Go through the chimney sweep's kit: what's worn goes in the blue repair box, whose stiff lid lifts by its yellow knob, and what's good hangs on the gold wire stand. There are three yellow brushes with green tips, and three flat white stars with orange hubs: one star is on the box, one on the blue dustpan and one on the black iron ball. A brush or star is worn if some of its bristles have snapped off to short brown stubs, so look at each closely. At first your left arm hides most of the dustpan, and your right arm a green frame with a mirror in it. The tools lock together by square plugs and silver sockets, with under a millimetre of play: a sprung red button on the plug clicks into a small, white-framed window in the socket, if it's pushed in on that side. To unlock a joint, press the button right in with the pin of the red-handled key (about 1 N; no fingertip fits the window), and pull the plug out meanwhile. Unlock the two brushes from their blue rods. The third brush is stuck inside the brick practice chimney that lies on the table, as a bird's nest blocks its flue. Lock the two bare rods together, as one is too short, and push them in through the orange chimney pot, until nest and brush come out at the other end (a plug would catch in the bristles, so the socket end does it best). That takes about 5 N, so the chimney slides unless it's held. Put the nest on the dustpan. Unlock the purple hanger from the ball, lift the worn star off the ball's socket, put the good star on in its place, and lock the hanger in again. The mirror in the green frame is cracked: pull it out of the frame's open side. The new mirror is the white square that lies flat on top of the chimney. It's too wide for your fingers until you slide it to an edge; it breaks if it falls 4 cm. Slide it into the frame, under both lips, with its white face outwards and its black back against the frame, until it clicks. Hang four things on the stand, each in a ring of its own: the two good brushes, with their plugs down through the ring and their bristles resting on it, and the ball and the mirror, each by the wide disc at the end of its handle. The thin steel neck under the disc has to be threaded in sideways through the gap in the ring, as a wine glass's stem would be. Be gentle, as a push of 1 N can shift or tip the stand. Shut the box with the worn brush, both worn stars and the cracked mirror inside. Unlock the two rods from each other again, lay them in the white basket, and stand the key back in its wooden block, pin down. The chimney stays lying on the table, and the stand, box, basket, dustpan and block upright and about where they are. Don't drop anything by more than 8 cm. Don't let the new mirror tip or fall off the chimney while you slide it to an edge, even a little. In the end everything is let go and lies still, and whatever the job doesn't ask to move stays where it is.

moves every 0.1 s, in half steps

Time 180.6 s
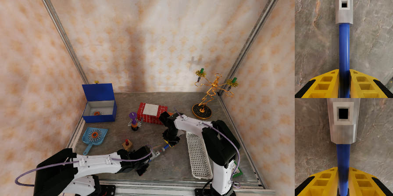C547 R528700338498600491562495422014 L491701310534591524560498420014

R490502490
R490502490
R490502490
R493502492
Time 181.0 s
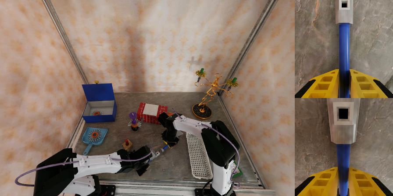C547 R527700336498600491562495422014 L491701309535591524560498420014

R496502495
R498502496
hold
hold
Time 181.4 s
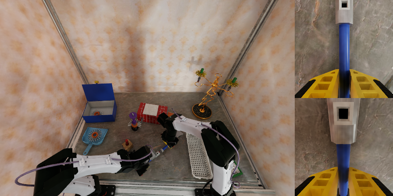C547 R527700336498600491561494421014 L491701309535591524560498420014

hold
R489502492498498503490 L506496505502500497490
R479502485496498505490 L513490509505500494490
R469500478494496508490 L521486513507500490490
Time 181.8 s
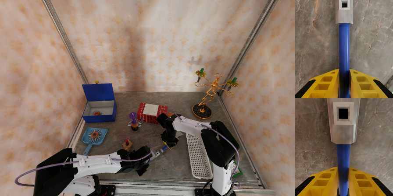C547 R526700335498600491561494421014 L491701309535591523560497420014

R463500473492496511490 L527482517508500489490
R471500479493498510490 L526482519508498489490
R469500478492498511490 L529478521511498485490
R464500474491496513490 L534476525512498484490
